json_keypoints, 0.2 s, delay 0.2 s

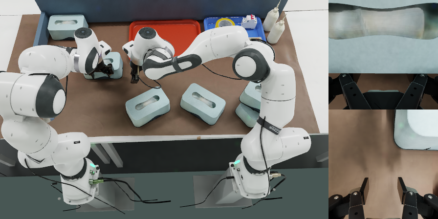R 439 157 39, 0 29 -96, 100 2 0, 50. L 449 320 37, 3 1 -100, -1 -100 -1, 80. Camera -292 11 1175, 43 -1 -90, -2 -100 0
{"right": {"points": [439.3, 121.9, 154.0, 403.6, 155.8, 39.1, 473.8, 157.3, 39.2]}, "left": {"points": [445.3, 319.3, 156.8, 448.9, 270.3, 36.5, 449.6, 370.0, 37.2]}}

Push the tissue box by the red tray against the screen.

{"right": {"points": [440.3, 123.1, 155.7, 404.4, 157.0, 40.8, 474.8, 158.1, 40.7]}, "left": {"points": [524.9, 322.2, 153.2, 532.6, 272.5, 33.3, 531.8, 372.5, 33.5]}}
